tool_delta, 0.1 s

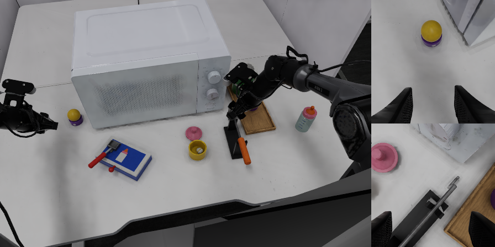R 159 666 551, -29 93 24, 66 2 75, 74. L -401 647 481, 11 85 51, 98 0 -22, 39. Camera 796, 0 80 59, 100 0 0

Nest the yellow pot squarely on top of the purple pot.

R500462503499500501501 L500500500500500500501
